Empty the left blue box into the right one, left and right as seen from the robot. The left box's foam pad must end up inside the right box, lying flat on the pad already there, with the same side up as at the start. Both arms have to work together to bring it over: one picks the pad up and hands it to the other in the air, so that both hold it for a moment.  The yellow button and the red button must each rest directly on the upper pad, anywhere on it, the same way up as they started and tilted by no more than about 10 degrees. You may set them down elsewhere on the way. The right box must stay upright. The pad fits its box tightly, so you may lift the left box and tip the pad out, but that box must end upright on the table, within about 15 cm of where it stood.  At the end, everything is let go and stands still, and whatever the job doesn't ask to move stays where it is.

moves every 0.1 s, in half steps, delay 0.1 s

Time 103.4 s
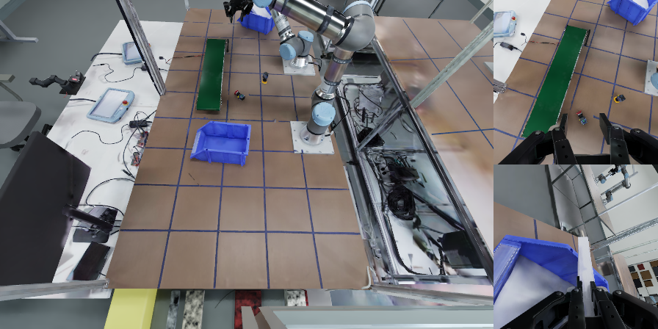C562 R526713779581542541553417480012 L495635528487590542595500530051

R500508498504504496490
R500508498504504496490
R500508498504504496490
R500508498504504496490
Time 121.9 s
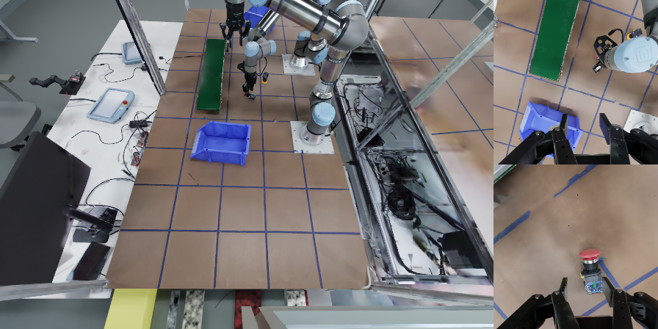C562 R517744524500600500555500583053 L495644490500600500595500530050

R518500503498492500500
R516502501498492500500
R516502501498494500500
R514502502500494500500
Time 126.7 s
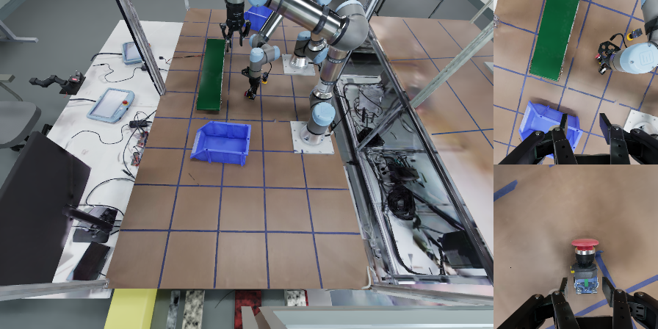C562 R524753524500600500545500589053 L495644490500600500595500530050

R500504502500500500460
R500500502
R500498500500500500460
R500496500500500500466
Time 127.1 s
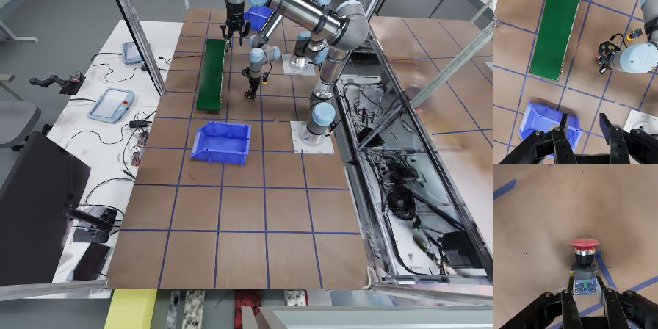C562 R524754524500600500545500589033 L495644490500600500595500530050

R500484500500500500466
R500474500500500500466
R500468500
R498460500
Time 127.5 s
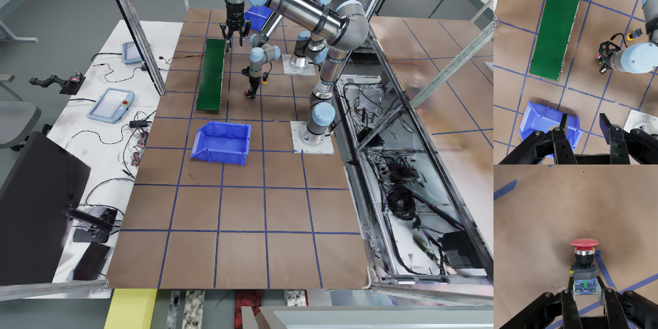C562 R525752525500600500545500589033 L495644490500600500595500530050

R498456500
R498458500
R498468500
R498478498
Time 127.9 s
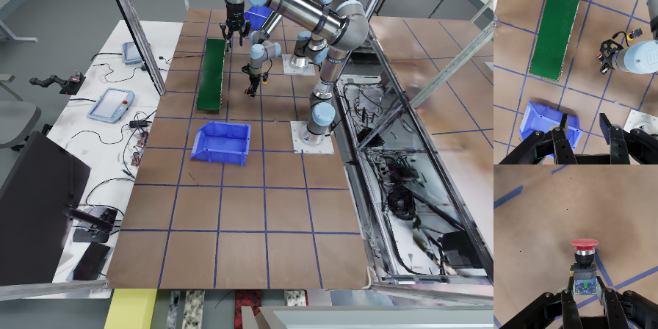C562 R525748525500600500545500589033 L495644490500600500595500530050

R498486498
R498492498
R498496498
hold
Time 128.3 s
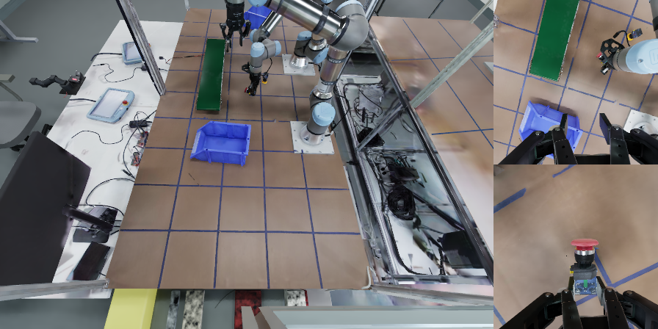C562 R525746525500600500545500589033 L495644490500600500595500530050

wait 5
R492500506502502500490
R473492523502504500490
R444482550502508498490
R409468585500514498490
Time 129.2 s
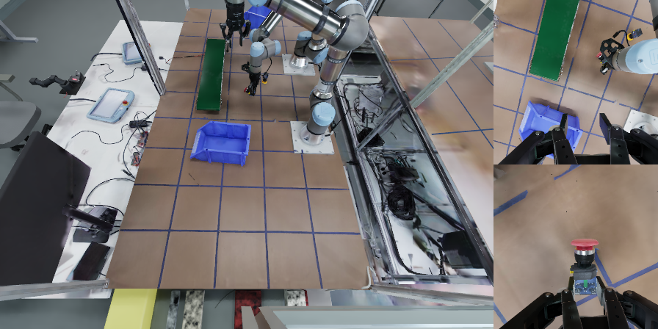C562 R523745525500600500546500589033 L495644490500600500595500530050

R374452624500520498490
R345436667500524500490
R325420714500530500490
R360434679500524500490
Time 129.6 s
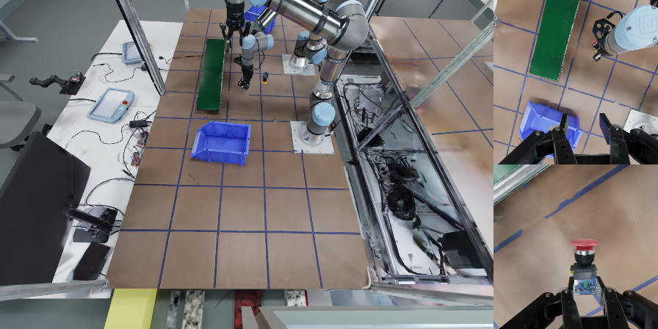C562 R510740538500600500552500585033 L495644490500600500595500530050

R357424715500528500490
R360414755500532500490
R391428712500526500490
R394414760500530500490
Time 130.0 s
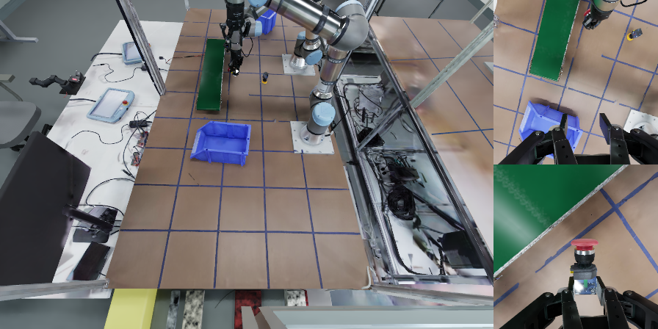C562 R491731564501600500562499579033 L495644490500600500595500530050

R428436696500522500490
R430418750500528500490
R452438694500520500490
R458418755498528500490
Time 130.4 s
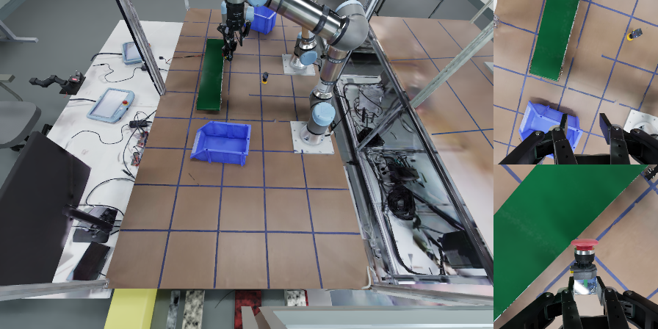C562 R480722591501600500570499571033 L495644490500600500595500530050

R474436699498522500490
R486414761498528500490
R496434702500522500490
R516414760500528500490
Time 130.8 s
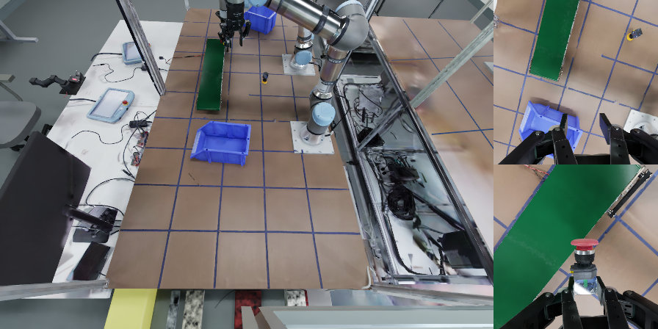C562 R476714618501600500577499564033 L495644490500600500595500530050

R518432700500522500490
R544414753500528500490
R538432693500522500490
R568414740500528500490
